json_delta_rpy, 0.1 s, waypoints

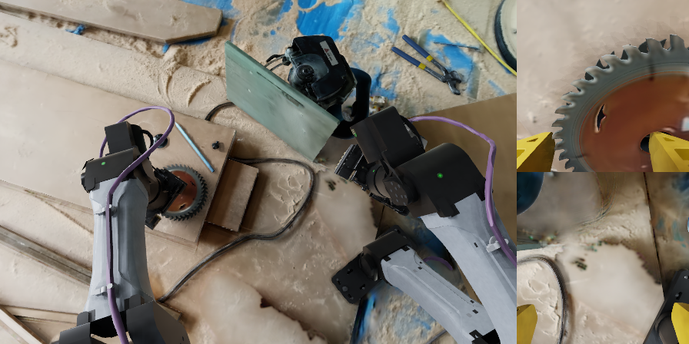R 147 -272 159, 16 -24 -96, -93 -36 -6, 87. L 377 75 75, 1 0 -100, 31 -95 1, 57. Camera 149 -9 770, 22 -16 -96, -61 -79 -1

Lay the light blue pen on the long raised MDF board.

{"right": {"position": {"x": -21.1, "y": -27.4, "z": -10.7}, "rotation": {"roll": -2.9, "pitch": -1.9, "yaw": -6.9}}, "left": {"position": {"x": -2.0, "y": -2.1, "z": -4.8}, "rotation": {"roll": -0.3, "pitch": 0.5, "yaw": 0.4}, "grip": 0.55}}
